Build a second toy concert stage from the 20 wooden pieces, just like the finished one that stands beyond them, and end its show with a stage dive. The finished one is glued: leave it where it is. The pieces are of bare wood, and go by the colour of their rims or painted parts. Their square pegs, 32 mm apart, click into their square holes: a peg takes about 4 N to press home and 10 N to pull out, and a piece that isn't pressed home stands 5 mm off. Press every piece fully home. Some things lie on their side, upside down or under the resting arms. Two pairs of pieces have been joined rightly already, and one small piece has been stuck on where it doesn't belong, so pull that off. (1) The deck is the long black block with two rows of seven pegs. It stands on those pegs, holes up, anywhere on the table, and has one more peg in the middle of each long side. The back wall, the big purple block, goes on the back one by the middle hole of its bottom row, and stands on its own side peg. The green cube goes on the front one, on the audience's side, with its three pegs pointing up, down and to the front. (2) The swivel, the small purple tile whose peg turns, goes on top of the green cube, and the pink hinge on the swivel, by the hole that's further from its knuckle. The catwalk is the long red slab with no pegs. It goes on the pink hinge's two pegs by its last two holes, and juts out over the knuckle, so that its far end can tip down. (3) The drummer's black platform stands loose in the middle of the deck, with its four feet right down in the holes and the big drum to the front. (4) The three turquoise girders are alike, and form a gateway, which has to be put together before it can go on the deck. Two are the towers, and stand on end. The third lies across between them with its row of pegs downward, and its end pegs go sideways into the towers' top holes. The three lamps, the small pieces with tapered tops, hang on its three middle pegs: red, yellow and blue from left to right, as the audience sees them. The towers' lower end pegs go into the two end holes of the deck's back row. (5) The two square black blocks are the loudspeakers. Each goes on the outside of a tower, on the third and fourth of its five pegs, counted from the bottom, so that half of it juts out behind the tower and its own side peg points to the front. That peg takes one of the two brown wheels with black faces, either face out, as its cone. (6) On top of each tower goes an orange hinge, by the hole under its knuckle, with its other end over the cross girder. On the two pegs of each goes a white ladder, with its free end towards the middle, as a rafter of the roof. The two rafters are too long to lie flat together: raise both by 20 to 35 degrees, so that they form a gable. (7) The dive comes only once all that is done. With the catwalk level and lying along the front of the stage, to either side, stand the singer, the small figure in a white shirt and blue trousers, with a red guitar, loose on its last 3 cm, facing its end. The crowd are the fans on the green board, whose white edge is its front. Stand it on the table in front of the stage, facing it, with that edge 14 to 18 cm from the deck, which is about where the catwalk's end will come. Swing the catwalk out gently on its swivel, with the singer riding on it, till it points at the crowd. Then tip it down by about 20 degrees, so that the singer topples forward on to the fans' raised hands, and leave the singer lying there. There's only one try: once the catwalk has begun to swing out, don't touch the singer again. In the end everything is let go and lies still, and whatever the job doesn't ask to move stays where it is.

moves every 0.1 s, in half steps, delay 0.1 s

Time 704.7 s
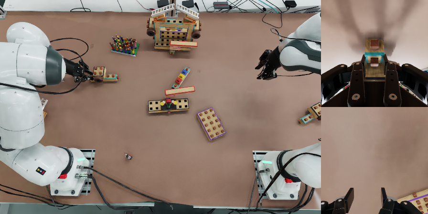C571 R612711368484599501499501400051e647590264 L395754386570571497501503600031e397617323

L498526512508502502490
L496526512508502502490
L494526512508502502490
L494526512508502502490
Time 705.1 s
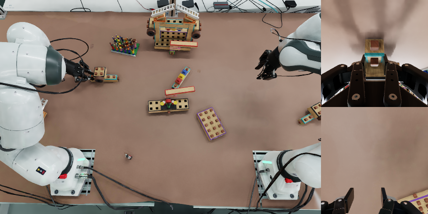C571 R612712368485599501499501400051e647590264 L395754386571570497501503600031e397618324

L494526512508500502490
L494526512508500504490
L494526510506500504490
L494526510504500506490
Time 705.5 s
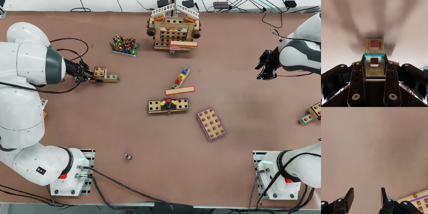C571 R612712368485599501499501400051e647590264 L395754386572570498501502600031e396618324

L494526510504500506490
R500500500 L500500500500500500490
hold
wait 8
L500500500500500500514
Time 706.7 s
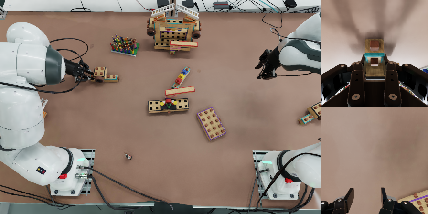C571 R612712369485599501499501400051e647590265 L395754386572569498501502600031e396618324

L500500500500500500506
L500500500500500500506
hold
hold
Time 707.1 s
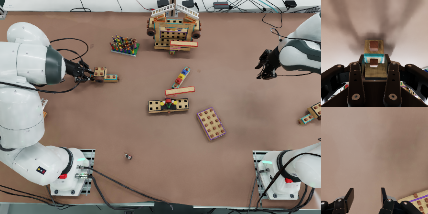C571 R612712369485599501499501400051e647590265 L395755386572570498502502600038e396618324

L500494498
L500494498
L500494498
L500494498
L500494498
L500494498
L500494498
L500494498
L500494498
L500494498
L500494498
L502496498
L502498496
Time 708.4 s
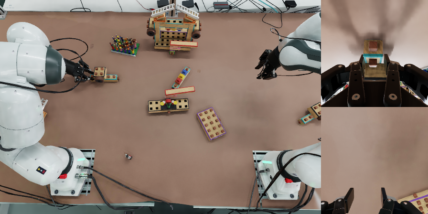C571 R612712369485599501499501400051e647590265 L395754387572570498501502600037e396618324

L502498496
L502498494
R474506506500494500505 L484482496
R450512512500488500505 L466466496
R406524523500476500505 L460426496
R374536533498468500500 L462392492
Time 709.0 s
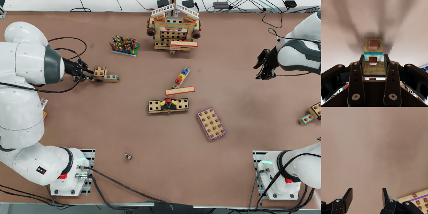C571 R609712369485599501504501400056e646590266 L393752387572570499501501600037e395616323

R346548543496458502500 L482362492504510508500
R330556549496452504500 L504344490512516516500
R326560555496446504500 L524354488522528530500
R326560555494442506500 L538372488530536540500
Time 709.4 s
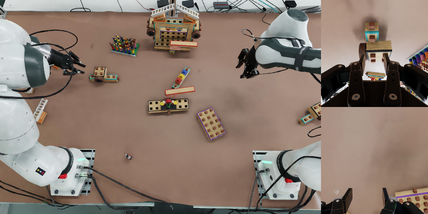C571 R589716372486599496527500404056e637591278 L388734388568573498507496600037e390607312

R326558553494442508500 L546396488534544544500
R328554551492440510500 L548410490534548544500
R326550549492442510500 L556432494530548542500
R324548547490444512500 L562448498528548540500
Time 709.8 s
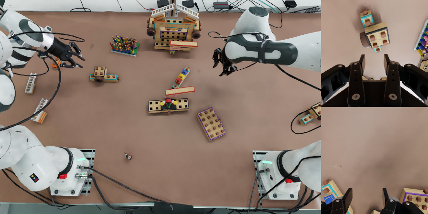C571 R565724379488599490557499418056e622598294 L394718387548588497533485593037e382594291

R326546547490448514500 L570468505524542536500
R328546545490452514500 L572480509520536534500
R346544541492462514500 L562488510514528530500
R360540537492470514500 L550490512510522524500
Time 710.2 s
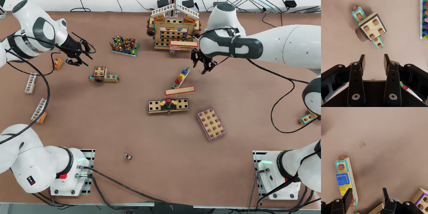C571 R542730384489598484578498438056e609610306 L405713386532595498556483581037e376592282

R396542523494482512500 L528492514508512518500
R424544513494490510500 L508492518506504512500
R454530506496498508500 L496492520504500510500
R470514500496500508500 L492492518504500508500
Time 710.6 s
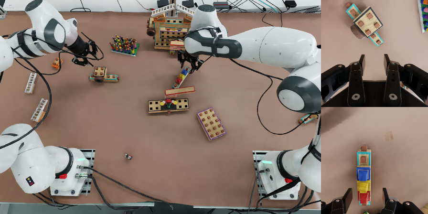C571 R528738388490598481585499448056e601621314 L410713385527596498563484576037e377592282

R478500498496502508500 L492492518504498508500
R480492498496504508500 L494492518504498508500
R482492496496504508500 L496492516502498506500
R482492494496504508500 L500492512
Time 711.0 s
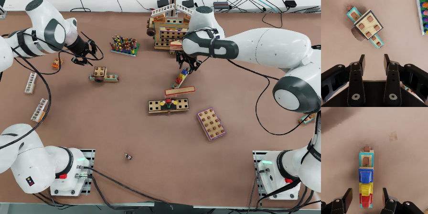C571 R527739388489598481585499448056e600622315 L409713386524597499563485576037e377592282

R486494494496504508500 L502494510
R490496496496502506500 L502498506
R496498498
L498504500
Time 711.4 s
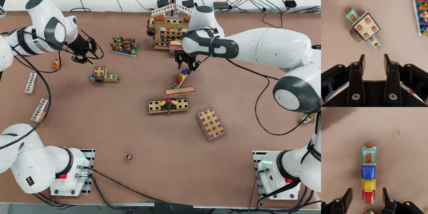C571 R525738388486597480585501447056e600622315 L410711388524597500563484576037e377592282

L498504498
L498504498
L498504500
L498504502
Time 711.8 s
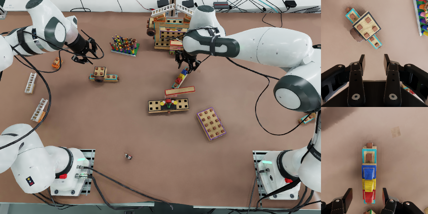C571 R525738388486597479585501447056e601622315 L410712387524597499563485576037e378592282

hold
hold
hold
hold
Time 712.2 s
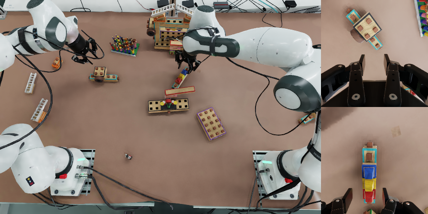C571 R525738388486597479585501447056e601623315 L409712387523597499563486576037e378592283

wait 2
R498520496
R496538494
R492562488
R488580486
R486582488502502500500
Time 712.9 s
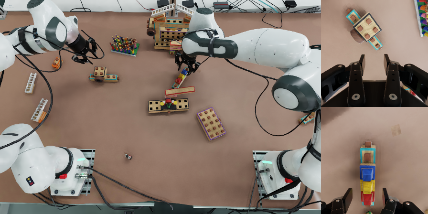C571 R525742386486597478585500447056e600624316 L409712388523597499563486576037e378592283

R488576488
R490558492
R492542494
R492522498
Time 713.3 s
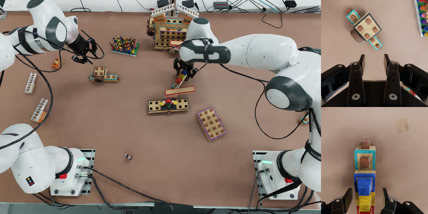C571 R524753384487597478585499447056e597629318 L409712388523597499563486576037e378592283

R494510500
R494504502
R494502502
R496502502
R496502502
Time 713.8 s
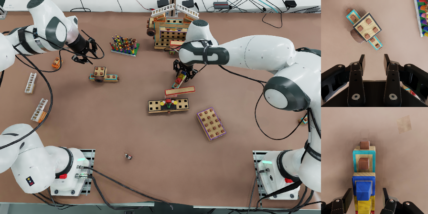C571 R524755384486597478584500446056e597630318 L409712388523597499563486576037e378592283

R496502500
R500504498
R502504496
R504502498
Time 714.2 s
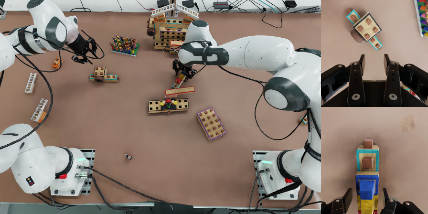C571 R522755384486597479584501446056e597630318 L409712388523597499563486576037e378592283

R506500500
R504498500
R504496502
R504496500
R502496500
R502496498500500500460
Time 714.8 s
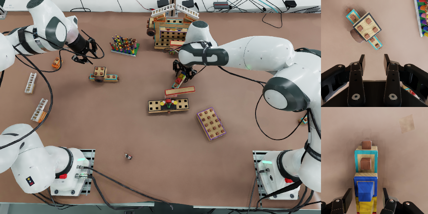C571 R523756384486597479584501446056e597630318 L409712388523597499563486577037e378592283

R500496498500500500460
R500496498500500500460
R502496498500500500461
R502496498500500500468
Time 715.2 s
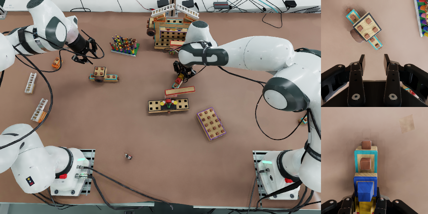C571 R523756384486597479584501446032e596630318 L409712388523597499563486577037e378592283

R502496498500500500468
R502496498500500500468
hold
hold
hold
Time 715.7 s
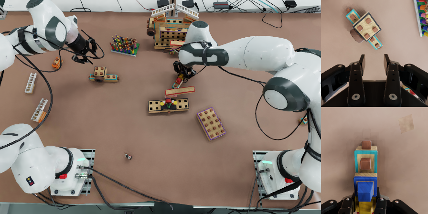C571 R523756384486597479584501446032e597629318 L409712388523597499563486576037e378592283

hold
hold
hold
hold
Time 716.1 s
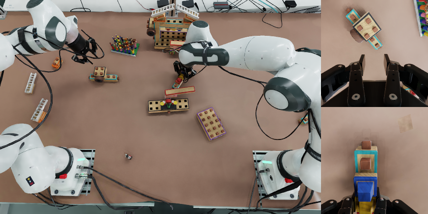C571 R523755384486597479584501446032e597629318 L409712388523597499563486576037e378592283

hold
R498472502 L526498494498504496518
R498440500 L554496488494508492518
R498392496 L598490481486516486517
R500356490 L634486479480522482500
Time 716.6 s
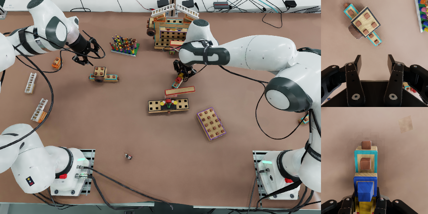C571 R522750385485597480585502447032e598626316 L416711384529596495564484575055e380592283

R502330484 L656484483476528478500
R504322482498504496490 L662492491474532476500
R506324480498504494490 L664502495474534474500
R506332482500504494490 L662510499472536472500
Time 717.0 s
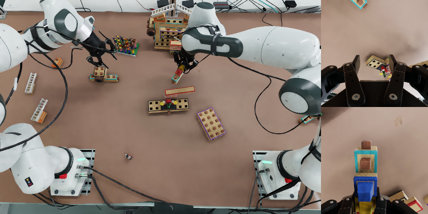C571 R521727383483596479585504448032e602617311 L438705378544588480571480568055e386593286

R506338490514492496490 L662514499472536470500
R506340498528482498490 L658516499472536466500
R508340500544468500490 L658518499474532464500
R510340494552458500490 L658518497476530462500
